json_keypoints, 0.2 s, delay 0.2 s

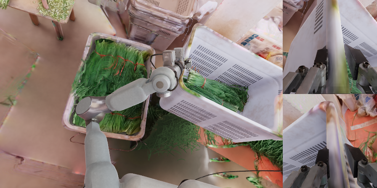R 686 -613 697, 85 19 -49, -13 -82 -56, 25. L 645 5 724, 79 -43 -44, -7 -77 63, 25. Camera 82 265 1411, 41 -12 -91, 24 -94 23
{"right": {"points": [583.7, -636.2, 754.9, 689.0, -594.5, 709.3, 683.0, -631.1, 684.1]}, "left": {"points": [549.8, 56.6, 775.9, 643.0, -12.4, 737.9, 646.2, 22.0, 709.5]}}

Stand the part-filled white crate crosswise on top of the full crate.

{"right": {"points": [607.8, -586.8, 811.4, 713.0, -549.1, 766.6, 712.0, -565.3, 754.9]}, "left": {"points": [545.3, 94.9, 815.8, 642.2, 37.1, 773.8, 643.6, 52.3, 760.9]}}
